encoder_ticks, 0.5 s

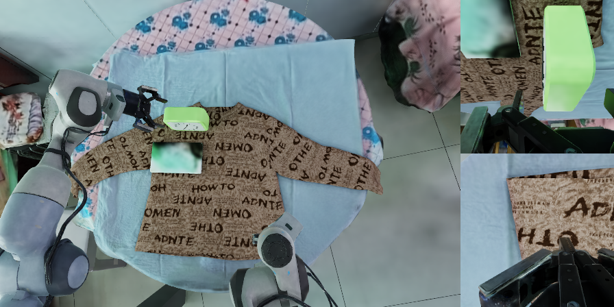R joints 2 -5 11 -160 1 156 9, 369 -225 79, 0 0 -100, -6 100 0, 0. L joints 2 58 -4 -54 -40 106 104, 774 144 153, -3 -65 -76, 100 -3 -2, 88. Camera 454 -192 1087, 19 11 -98, 2 -99 -11
2070,1997,2177,226,2060,3826,2152,0,2066,2706,2004,1430,1595,3250,3232,88

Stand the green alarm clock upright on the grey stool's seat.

2070,1997,2177,226,2060,3826,2152,0,2036,2753,1996,1442,1595,3310,3235,84
